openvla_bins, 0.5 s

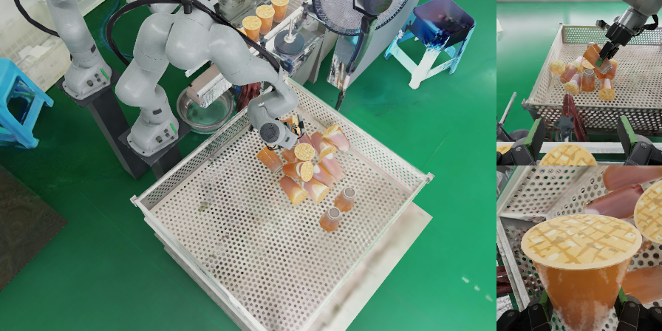R 133 -151 1653, 18 -12 98, 25 97 7, 68. L -94 -522 1639, 69 72 4, -65 65 -39, 88. Camera 1399, 0 -47 -88

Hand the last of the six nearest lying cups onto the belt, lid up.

139 94 121 148 126 57 80 148 135 118 120 144 135 255
